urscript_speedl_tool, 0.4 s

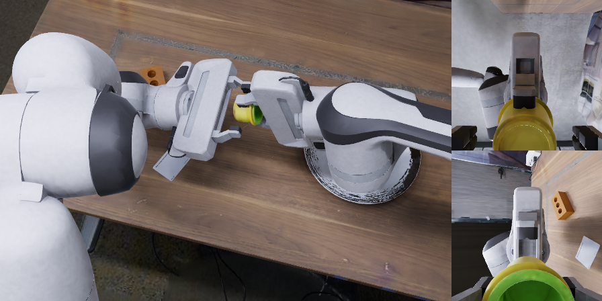R 40 788 418, -91 34 22, 33 94 -8, 45. L 27 792 422, 90 -37 -23, 24 0 97, 78. Camera 1042, 0 92 40, 100 0 0

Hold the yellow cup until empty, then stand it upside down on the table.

speedl(in_tool([0.000, 0.000, 0.000, 0.00, 0.00, 0.00]), a=5) # right
rq_move(115) # right
speedl(in_tool([0.000, 0.000, 0.006, -0.02, -0.01, -0.01]), a=5) # left
rq_move(0) # left
